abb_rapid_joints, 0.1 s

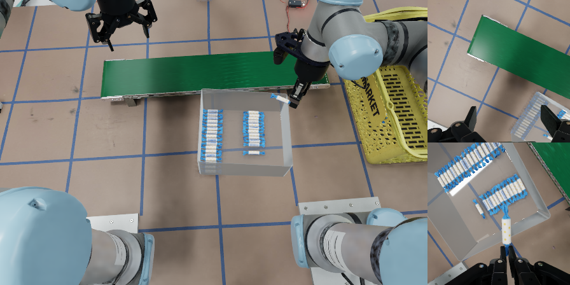R joints 89 -100 116 -97 -86 -56, 361 -225 205, -18 8 -98, 80 -57 -19, 8. L joints -96 -90 -89 -91 93 -32, 477 199 342, -1 5 -100, 43 -90 -5, 89. Camera -38 20 897, 39 -2 -92, -6 -100 -1
T_ROB_R: MoveAbsJ [89.0,-99.7,115.8,-96.5,-86.0,-56.0], vmax, fine, tool0;
T_ROB_R: g_MoveTo 8.5;
T_ROB_L: MoveAbsJ [-96.0,-89.8,-88.7,-91.2,93.0,-32.0], vmax, fine, tool0;
T_ROB_L: g_MoveTo 88.9;

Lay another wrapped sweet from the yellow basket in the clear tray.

T_ROB_R: MoveAbsJ [102.7,-98.7,119.5,-97.2,-84.4,-66.6], vmax, fine, tool0;
T_ROB_R: g_MoveTo 0.0;
T_ROB_L: g_MoveTo 89.0;
